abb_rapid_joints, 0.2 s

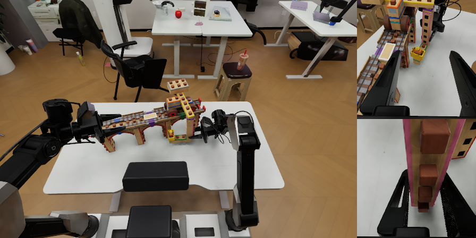R joints 4 133 -85 35 72 -83, 381 -145 86, -3 96 -27, 100 3 1, 32. L joints -10 82 -72 14 -51 21, 281 139 337, 41 -88 -22, -91 -42 -2, 56. Camera -86 -54 804, 62 -4 -78, -4 -100 1
T_ROB_R: MoveAbsJ [3.9,133.3,-85.5,35.4,71.8,-83.2], vmax, fine, tool0;
T_ROB_R: g_MoveTo 31.5;
T_ROB_L: MoveAbsJ [-10.1,82.3,-71.9,14.1,-51.0,20.6], vmax, fine, tool0;
T_ROB_L: g_MoveTo 55.8;

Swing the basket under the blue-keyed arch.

T_ROB_R: MoveAbsJ [2.0,135.5,-90.6,44.1,72.0,-88.4], vmax, fine, tool0;
T_ROB_R: g_MoveTo 28.5;
T_ROB_L: g_MoveTo 56.2;
